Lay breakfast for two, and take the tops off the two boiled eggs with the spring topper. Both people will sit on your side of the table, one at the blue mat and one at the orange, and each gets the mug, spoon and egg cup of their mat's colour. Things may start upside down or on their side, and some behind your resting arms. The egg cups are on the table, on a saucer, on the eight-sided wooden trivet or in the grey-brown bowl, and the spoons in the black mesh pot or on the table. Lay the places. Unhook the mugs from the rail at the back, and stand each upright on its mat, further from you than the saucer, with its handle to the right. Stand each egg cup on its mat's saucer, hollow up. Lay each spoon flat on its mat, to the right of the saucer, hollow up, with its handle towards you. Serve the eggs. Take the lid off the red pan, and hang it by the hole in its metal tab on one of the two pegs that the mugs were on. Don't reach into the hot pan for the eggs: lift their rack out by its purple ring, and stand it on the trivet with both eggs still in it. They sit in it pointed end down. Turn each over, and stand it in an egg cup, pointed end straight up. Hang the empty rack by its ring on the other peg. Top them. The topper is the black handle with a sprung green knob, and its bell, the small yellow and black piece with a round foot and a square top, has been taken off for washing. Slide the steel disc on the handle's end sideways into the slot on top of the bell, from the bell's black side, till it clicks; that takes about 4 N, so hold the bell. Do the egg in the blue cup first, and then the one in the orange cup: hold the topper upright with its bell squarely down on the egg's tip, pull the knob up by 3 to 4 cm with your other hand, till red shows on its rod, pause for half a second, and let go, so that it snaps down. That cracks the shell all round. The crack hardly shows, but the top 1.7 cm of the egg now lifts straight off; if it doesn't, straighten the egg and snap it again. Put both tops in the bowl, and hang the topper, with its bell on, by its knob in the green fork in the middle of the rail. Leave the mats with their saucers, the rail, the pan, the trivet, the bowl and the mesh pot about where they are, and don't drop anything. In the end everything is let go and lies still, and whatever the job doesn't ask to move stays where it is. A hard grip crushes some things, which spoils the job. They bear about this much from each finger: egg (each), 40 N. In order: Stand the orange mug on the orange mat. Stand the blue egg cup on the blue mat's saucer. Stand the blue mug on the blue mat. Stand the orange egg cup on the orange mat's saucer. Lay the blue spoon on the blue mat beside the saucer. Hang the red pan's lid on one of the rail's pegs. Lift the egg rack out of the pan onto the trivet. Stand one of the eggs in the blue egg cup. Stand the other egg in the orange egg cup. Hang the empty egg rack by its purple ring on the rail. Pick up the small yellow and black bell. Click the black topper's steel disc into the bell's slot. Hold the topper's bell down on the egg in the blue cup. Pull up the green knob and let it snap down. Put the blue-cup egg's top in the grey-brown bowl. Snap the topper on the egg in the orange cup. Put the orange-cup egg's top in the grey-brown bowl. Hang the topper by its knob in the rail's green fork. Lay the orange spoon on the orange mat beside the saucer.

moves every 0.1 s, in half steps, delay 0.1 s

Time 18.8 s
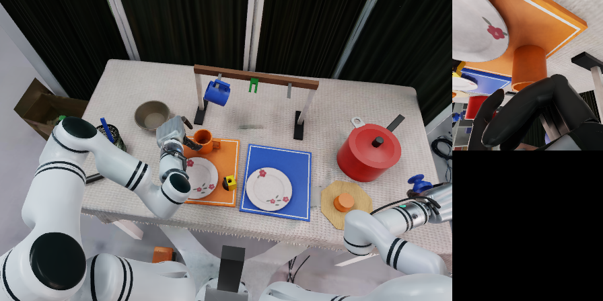C562 R633684319506564577593469519047e605628254 L478685358565571528459501591067e432612313

R444480504492472473490
R444480504493472475490
R444480502493472475490e490516487
R444480502493472475490e491516481
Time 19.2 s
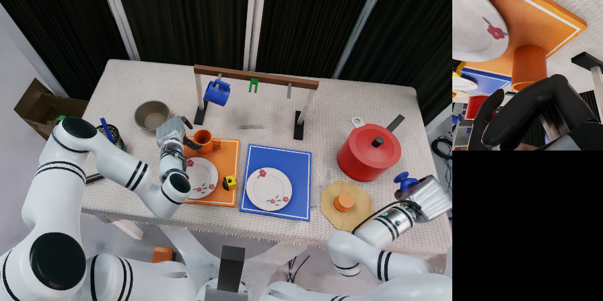C562 R623680319504568573580454539047e603630256 L478685358565571528459501591067e432612313

R444480502493472477490
R444480502493472477490
R444480502493472475490e496508488
R442480502493472475490e499508480
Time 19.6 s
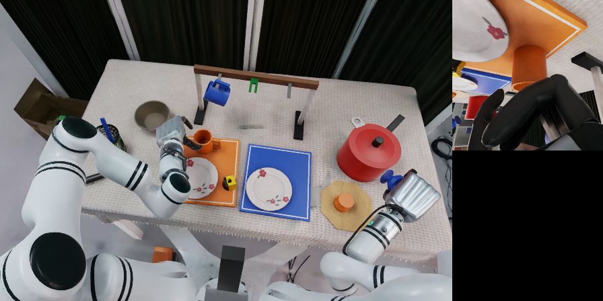C562 R612676319503572569561444556047e602632254 L478685358565571528459501591067e432612313

R442480502493472477490
R442482504493470477490
R444480504493470477490e507496489
R444482502491472475490e507498479
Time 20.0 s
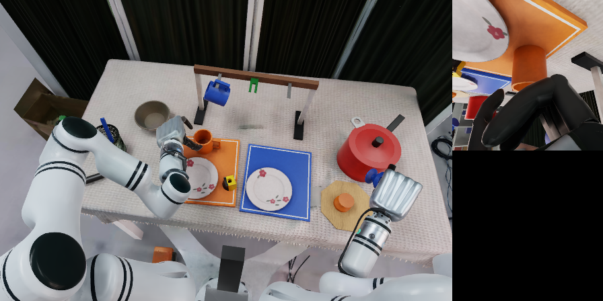C562 R601672319503576565538439570047e602632253 L478685358565571528459501591067e432612313

R442488502491472477490
R438498504491472477490
R438504504491472477490
R438510506491472479490e502504482 L504478518506512501500
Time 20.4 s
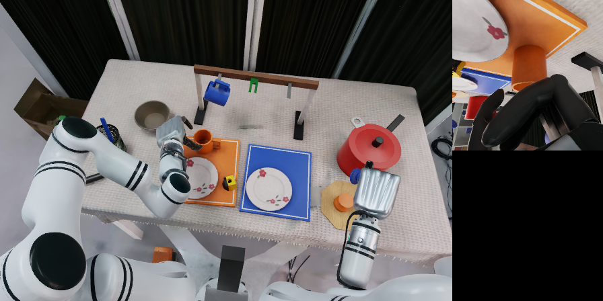C562 R590671319506580559513440579047e603631252 L478685358565571528459501591067e432611313

R442514506491476481490e501506476 L509454535512522500500
R458512504494482485490 L505450540512522500500
R456514506494482487490 L509450537512522500500
R450518505492478483490 L510446541512524500500
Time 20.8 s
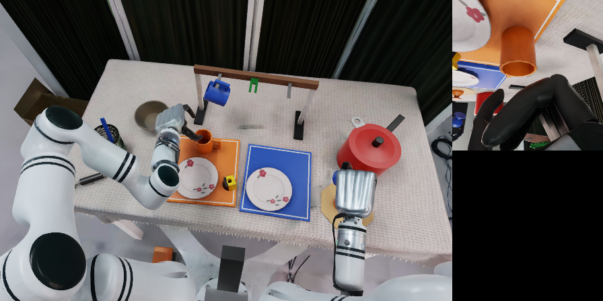C562 R580673320508583556493445583047e603632250 L480677364568569524472495596067e428604314

R452514504492480485490 L509452537512522500500
R452514504492480485490 L509452535512522500500
R446516505492478483490e495502511 L509448539514526500500
R454516502492482487490e497502506 L503452538514520500500
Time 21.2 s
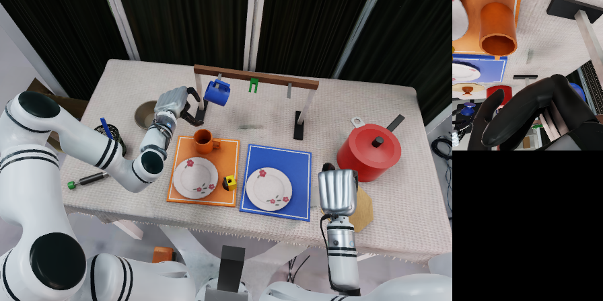C562 R572676322512585552475452584047e602632254 L482667371572567518488487598067e422595314

R448516503492480485490 L503458536516522502500
R438520506491476479490 L507456539518528502500
R430526505487472478490 L501464536527526504500
R432526505487472478490 L500480526529524506500
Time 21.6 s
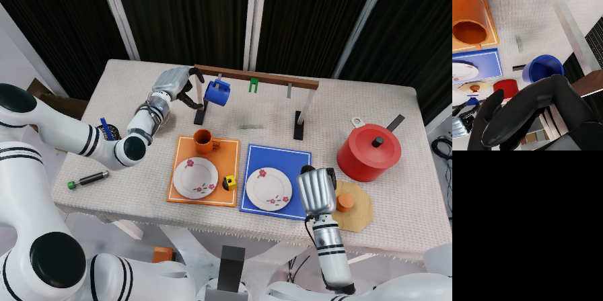C562 R561680323516586548457462582047e601631258 L483658379574565514505473596067e417589311

R432524505487472476490 L502502512529522506500
R434524505487472476490 L499508510531520508500
R432526503487472478490 L501516506531518506500
R440526504489474477490 L501512506531518506500
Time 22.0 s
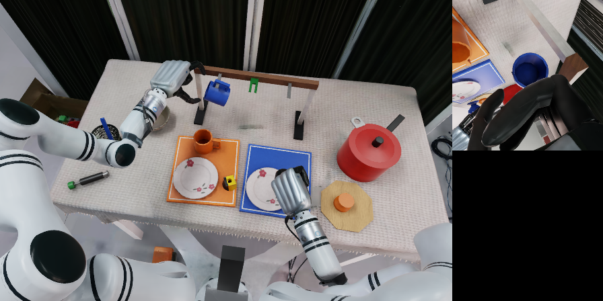C562 R548685324523587544436479574047e599630266 L483657383574565517521454586067e415596310

R460516503492484487490 L502510502521512505500
R466514503495488491490 L500508502517508504500
R468518502495488491490 L500506502516508502500
R466520503495486491490 L500508502514508502500
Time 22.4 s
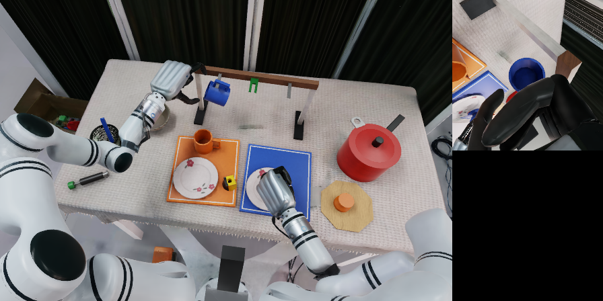C562 R540688325527586542426491567047e596628271 L483659384573565521529442576067e416604309

R474516504495490491490 L502506500512508502500
R480510501497492494490 L500504500510506503500
R488510500 L500504502510506501500
R492514499500498498490 L502504502510506501500
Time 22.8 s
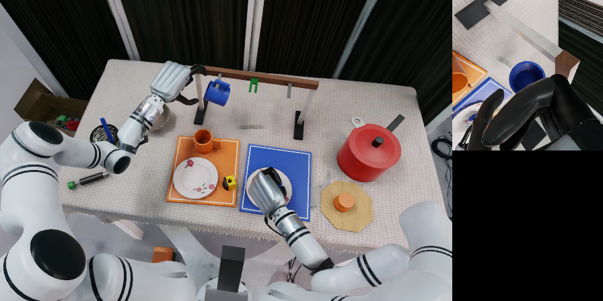C562 R536691325529586542422496562047e594628274 L482660384573564523534436569067e418609308

R492514499 L502506500512506502500
R492516499498496498490 L502504500512508502500
R494516499 L500506502512508502500
R494512499 L500504502508504503500
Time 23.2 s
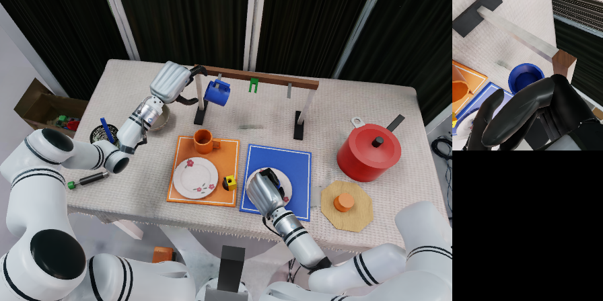C562 R535694326530586542421498561047e593629274 L482660385574563525538431562067e420613307

R495506497500498500525 L502504498
R497504496500498500525
R497504496498498498520
R495502497498500500507
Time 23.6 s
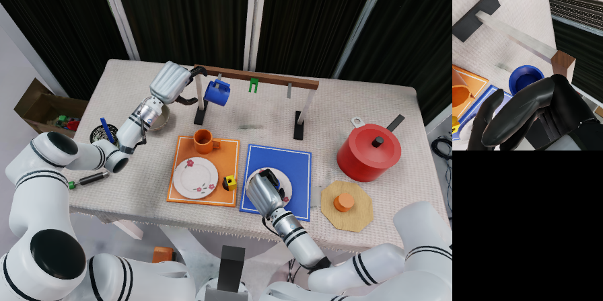C562 R535695325530586542420498561058e592629275 L482661385573563526539430560067e421615307

hold
hold
hold
hold
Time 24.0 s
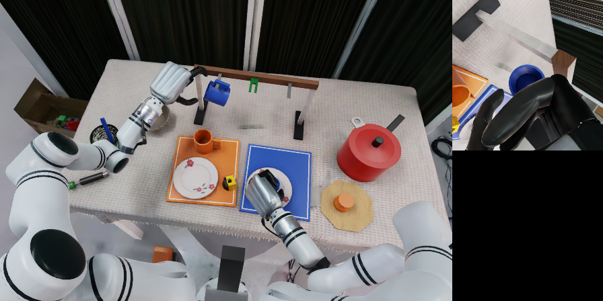C562 R534695325529586541420498560060e592629275 L482661385573563526539430560067e422616307

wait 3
L517512504500500498500
L532526510
R492478487502498498500 L534526510
R487458476 L523516507498500498500
R487462478 L513508506
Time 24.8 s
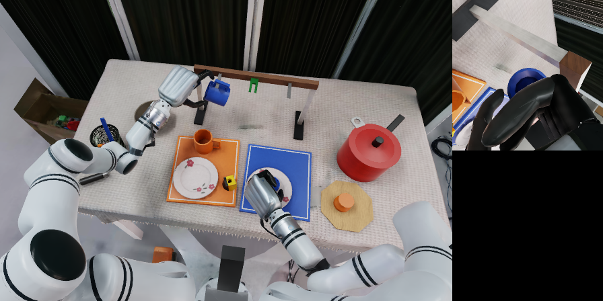C562 R533692324530586542420498560060e592629275 L487665386574563525539430560067e426620306

R497484490 L507502505500500500460
R501498496 L501498504500500500460
L500498502500500500460
L500498502500500500460
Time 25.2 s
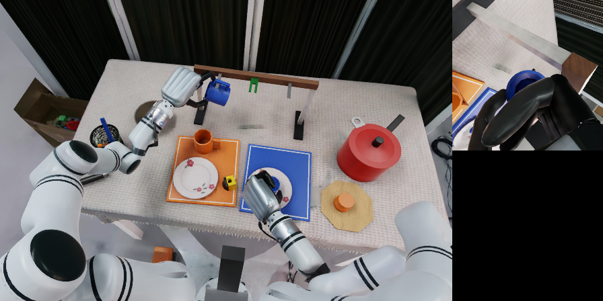C562 R531688322530586542420498560060e593629274 L488666386574562525539430560056e428621306

L500498502500500500460
L496492488
L495490475
L495490476
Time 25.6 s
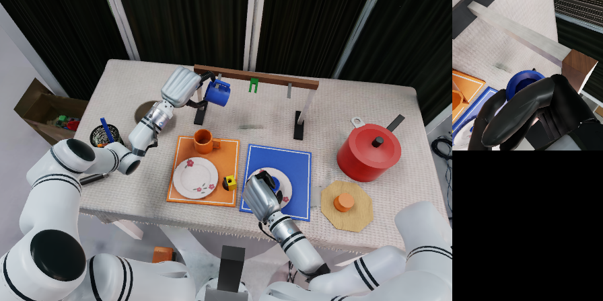C562 R532688321530586542420498560060e593629274 L488665385574563525539430560056e427620307

L494494483
L496496482
L496498482
L496496486
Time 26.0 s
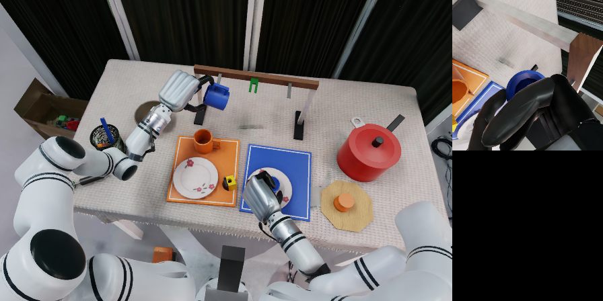C562 R532689321530586542420499560060e593629274 L488664381574563525539430560056e423618306

L496496486
L496498486
L494498487
L495498493
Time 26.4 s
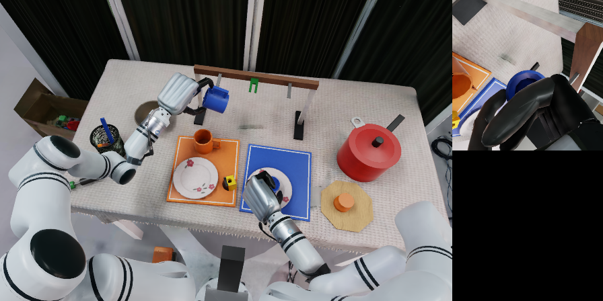C562 R532689321530586542420499560060e593629274 L487664378574563525539430560057e422617306

L498498498
hold
hold
L504490471509502507490
L509480444516504512490
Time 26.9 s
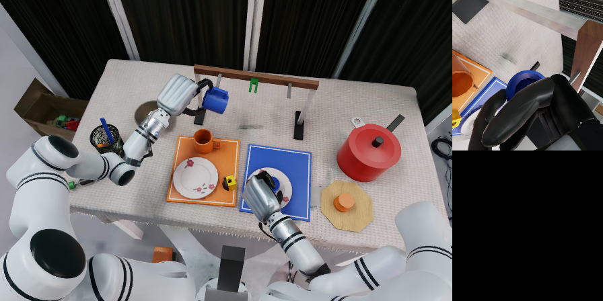C562 R532689321530586542420499560060e593629274 L487664377573563526540430559057e421616306

L512476438514504510490
L524492450513500520490
L540508456514498528490
L554518466508494531490
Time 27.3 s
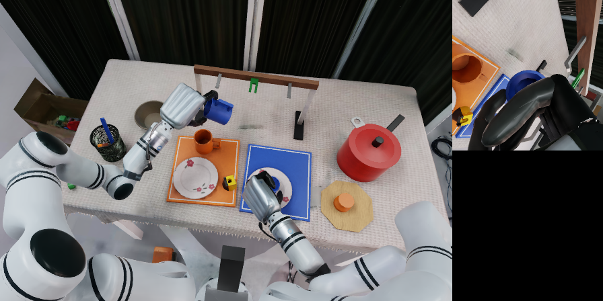C562 R532689321530586542420499560060e593629274 L491661366563570533550430551057e418613306

L554522481504490532490
L557524486502490530490
L555524488502490530490
L557526488500488530490
